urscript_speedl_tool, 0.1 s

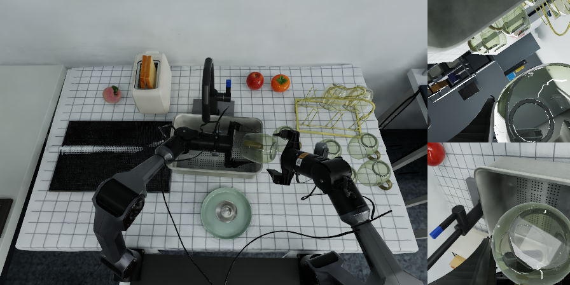R 165 690 286, -34 77 53, -15 52 -84, 99. L 102 730 327, 96 26 1, 14 -54 83, 87. Camera 937, -2 91 42, 100 2 0

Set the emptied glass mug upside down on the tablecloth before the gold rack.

speedl(in_tool([0.000, 0.002, 0.026, 0.00, 0.00, 0.00]), a=5) # right
rq_move(0) # right
speedl(in_tool([0.000, 0.000, 0.000, 0.00, 0.00, 0.00]), a=5) # left
rq_move(137) # left
